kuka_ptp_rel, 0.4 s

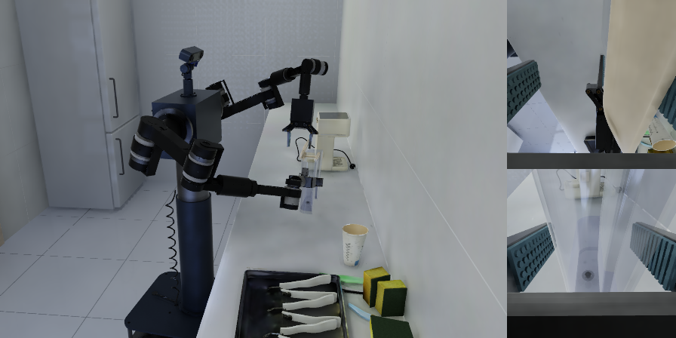R joints -21 63 -66 155 45 -93, 546 68 141, 4 94 -34, 100 -4 0, 66. L joints -23 70 -61 62 -98 46, 492 120 267, -2 -26 -96, 100 -4 -1, 83. Torso joints 188. Base. Camera 760 -1737 852, -23 91 -34, 97 24 0

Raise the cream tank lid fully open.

R: GRIP(25.9)
L: PTP_REL {A1 -1.13, A2 -3.15, A3 -5.60, A4 -1.19, A5 0.27, A6 -2.54}
L: GRIP(84.3)
